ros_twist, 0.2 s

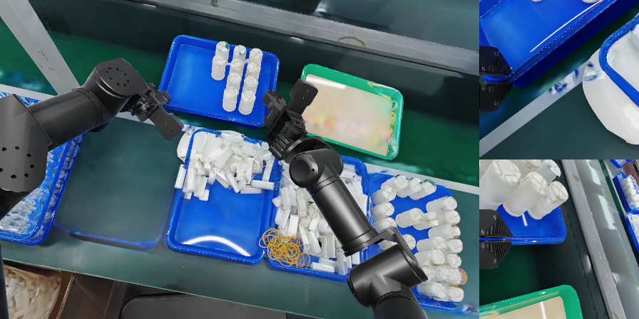R 681 -188 30, 81 3 -58, -21 -92 -33, 3. L 655 125 26, 49 -16 -86, -52 73 -44, 9. Camera 163 16 907, 34 -11 -93, -4 -99 10

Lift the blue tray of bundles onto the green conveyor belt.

right_twist: {linear: {x: -0.003, y: 0.003, z: -0.030}, angular: {x: 0.00, y: 0.00, z: 0.00}}
right_gripper: {position: 0.000}
left_twist: {linear: {x: -0.002, y: 0.002, z: -0.030}, angular: {x: 0.00, y: 0.00, z: 0.00}}
left_gripper: {position: 0.000}
